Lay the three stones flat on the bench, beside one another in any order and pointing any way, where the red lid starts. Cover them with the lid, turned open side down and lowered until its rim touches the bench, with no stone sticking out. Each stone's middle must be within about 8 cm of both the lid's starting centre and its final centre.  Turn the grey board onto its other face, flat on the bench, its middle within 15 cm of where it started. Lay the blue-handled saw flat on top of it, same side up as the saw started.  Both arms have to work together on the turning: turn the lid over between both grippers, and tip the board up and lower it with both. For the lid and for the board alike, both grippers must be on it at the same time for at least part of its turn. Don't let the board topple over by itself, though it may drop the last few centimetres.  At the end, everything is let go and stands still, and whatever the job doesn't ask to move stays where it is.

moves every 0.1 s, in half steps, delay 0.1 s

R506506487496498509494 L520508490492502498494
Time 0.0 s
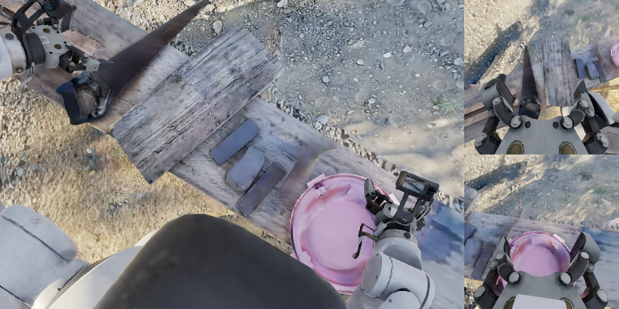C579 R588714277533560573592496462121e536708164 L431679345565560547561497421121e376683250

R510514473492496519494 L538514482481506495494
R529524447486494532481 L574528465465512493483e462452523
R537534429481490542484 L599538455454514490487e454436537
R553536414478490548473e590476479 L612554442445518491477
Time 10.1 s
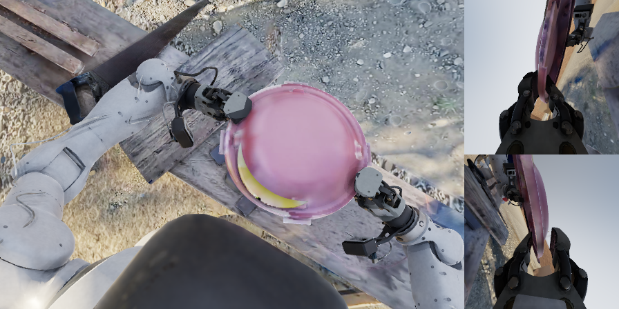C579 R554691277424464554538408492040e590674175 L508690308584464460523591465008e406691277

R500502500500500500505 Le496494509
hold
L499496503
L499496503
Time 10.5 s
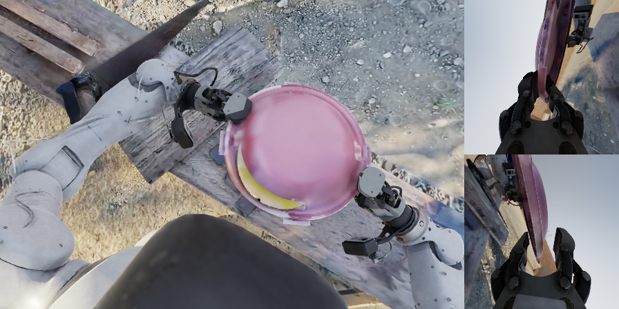C579 R554691277424464554538408492050e590674175 L508690308584464459523591465008e405690277

hold
hold
R507506491493498500500 L483504510502492499493
R515512482485498502500 L466508518503484501493
R506514480460496508500 L432522534504470502493
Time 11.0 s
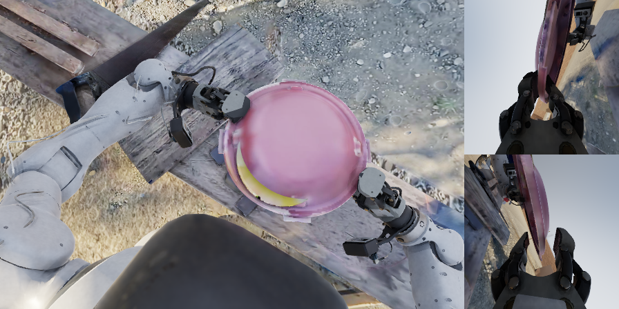C579 R554692276423465554538408496050e590673174 L506690310585464462524591467008e403690276

R494516483437494512500 L409528543505460501493
R484514481425492515500 L389536553505452501493e408472455
R485512479423492516500 L384536551507450500493e414468454
R482512478421494517500 L380542553507450503493
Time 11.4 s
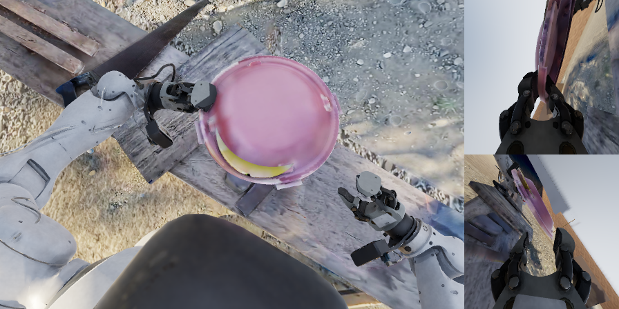C579 R553695273423485562547421538050e593666166 L488694320592464488533592481008e389687268

R483514480420498515500 L382542552505448504493
R479516480422502514500 L380540556507446503493
R476518479422506514500 L379538554505448501493
R470522481423512511500 L380538556505448501493
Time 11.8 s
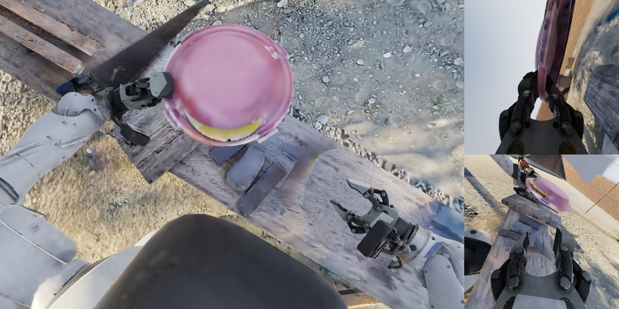C579 R549698270424513564555462574050e595658160 L464702332591465520536593499008e378683258

R468524482425514510500 L381540555505448501493
R465526481424520509500 L387536552505450501493
R464530482422524507500 L395532547505454501493e524530458
R456534482423530504500 L425524534504466500492e531534463
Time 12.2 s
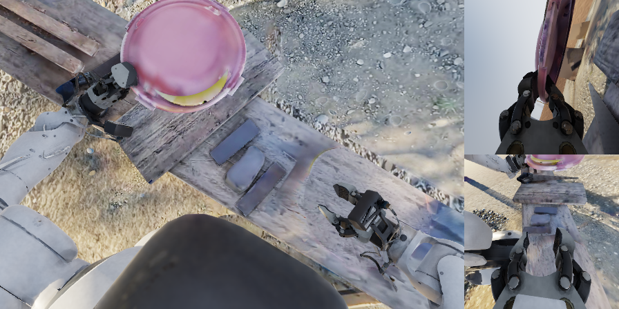C579 R544704269431541559568509573050e596654159 L441709343579464549533593516008e377684251

R452536482425532503500 L445516526503476498492
R444538485433534501500e502522534 L475504513503490501492
R444540492437538496500e499536549 L491498505e518516487
R434544491440540494500 Le522520482
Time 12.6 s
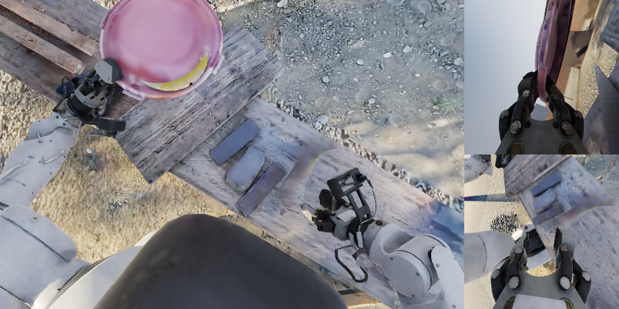C579 R537714267446570547584540537050e597656164 L431712348572463559530593522008e381688247

R430548493444542492500 L498496501
R424552494448544487505 L499496503
R419558497450546483505
R411562500454546478500 Le517514490
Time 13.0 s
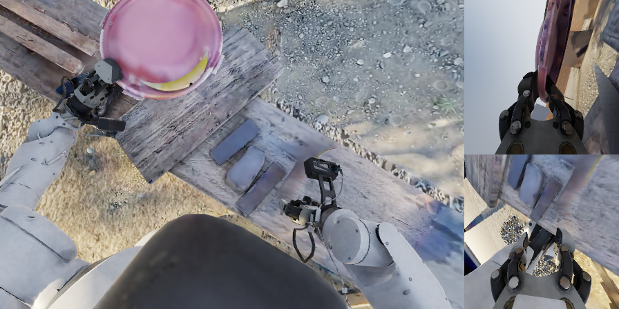C579 R528726267468590529592537486053e595662181 L431711348572463559530593522008e384691245

R410570503458546474500 Le522516487
R441586503454554455500e412332761 L497496502
R460610499444564438500e355356767 L497496502
R481614492444562431500e342380738
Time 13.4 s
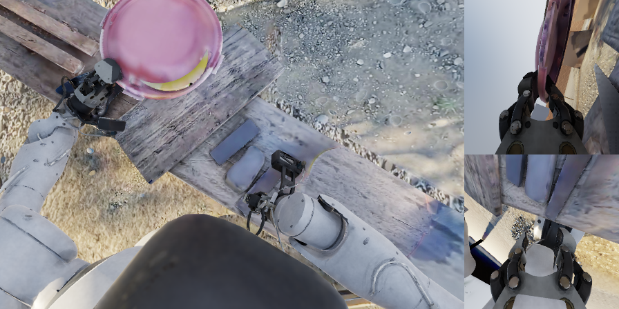C579 R508732269469593518586535464055e589658206 L431711348572463559530593522008e386693244

R501610490449558428500e333400708
R523588491460544433500e357418658 Le514510492
R535562493473532444500e389438611 Le514510492
R532534499487518459500e425458566 L499496503
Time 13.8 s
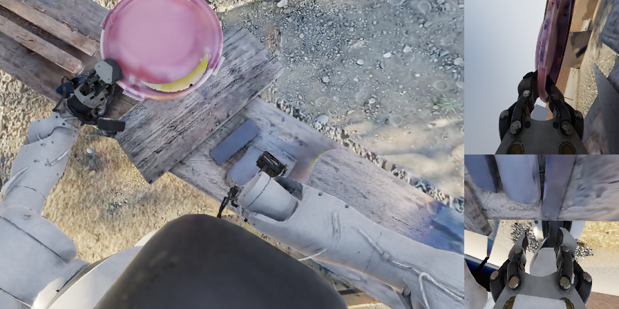C579 R504744268490599502580509441055e576648228 L431712347572463559530593522008e387693244

R516512504498502480500e464480529
R502502503
hold
hold
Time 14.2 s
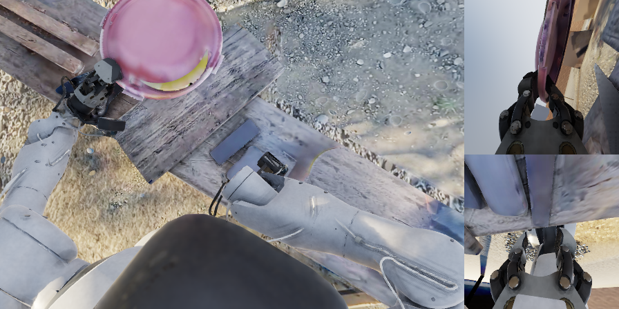C579 R507747268503600498578497437055e568644235 L431711348572463559530593522008e388694243

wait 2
R496518500500502500500
R491534501500504500500
R491552496e471508518
R495558496e466504521
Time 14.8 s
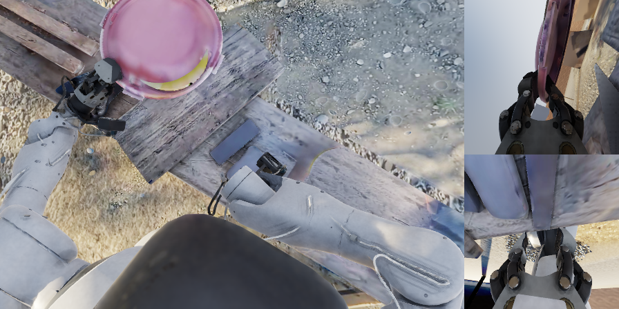C579 R506752268503600498577497436055e566646236 L431711348572463559530593522008e388694243

R503540498
R502522499
R496514498e478482513
R498512497e473474516
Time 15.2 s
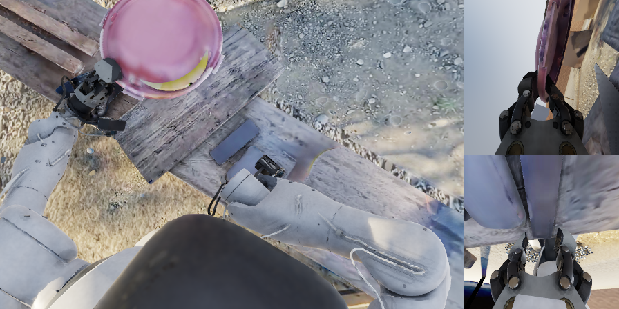C579 R506759268503600498577497436055e562646238 L431711348572463559530593522008e388694243

R505506501501500497460
R504502502499500498460
R501500502500500500460e486484508
R500500500500500500461e488484507
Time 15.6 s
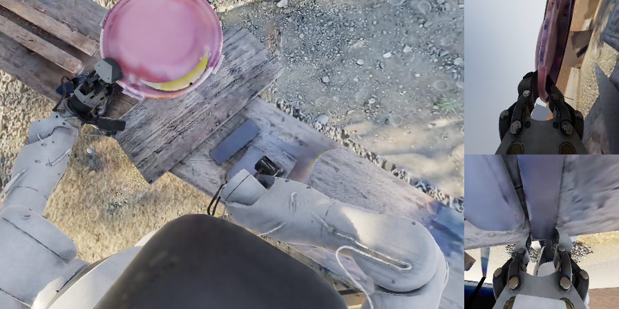C579 R506760268503600498576497435040e559643240 L431711348572463559530593522008e388694243

R502500499500498500461
R501500497500500500461
hold
R503480498
